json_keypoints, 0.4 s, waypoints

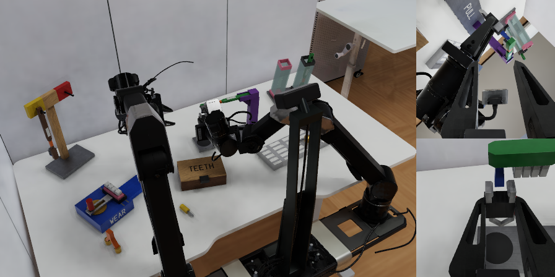R 431 22 112, 98 -12 -18, -12 -99 0, 28. L 401 149 190, 30 -75 -60, 73 -23 65, 35. Camera -504 504 922, 68 -36 -65, -48 -88 -1
{"right": {"points": [314.4, 36.2, 133.9, 434.4, 45.1, 111.9, 428.5, -2.1, 111.9]}, "left": {"points": [365.0, 238.0, 261.4, 420.8, 142.2, 207.8, 380.7, 154.9, 171.9]}}

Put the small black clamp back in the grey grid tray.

{"right": {"points": [314.4, 36.4, 125.5, 433.6, 39.5, 103.4, 429.2, 3.9, 103.4]}, "left": {"points": [365.0, 237.8, 261.4, 421.2, 141.8, 208.2, 380.1, 154.8, 171.5]}}
